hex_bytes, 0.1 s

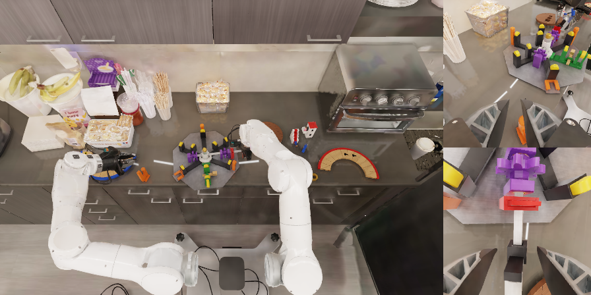R 100 1175 690, -8 97 24, -14 -25 96, 47. L -393 1058 583, 61 62 49, 61 2 -79, 14. Camera 1234, 0 86 51, 100 1 0

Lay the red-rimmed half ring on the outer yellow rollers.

7C67F77937EF7F276A0A9800800800800800800D03
